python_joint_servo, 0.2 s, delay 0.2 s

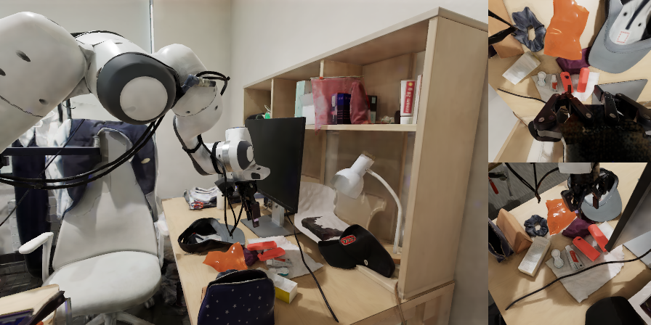R joints -16 47 39 -91 -46 134 59, 714 186 131, 21 -3 -98, 26 97 2, 59. Camera 226 -487 469, 55 83 -14, 84 -55 2
arm.servo_j([-0.285, 0.823, 0.689, -1.586, -0.807, 2.338, 1.022])
arm.gripper.move(0.059)

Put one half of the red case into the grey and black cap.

arm.servo_j([-0.171, 0.985, 0.618, -1.386, -0.836, 2.301, 1.046])
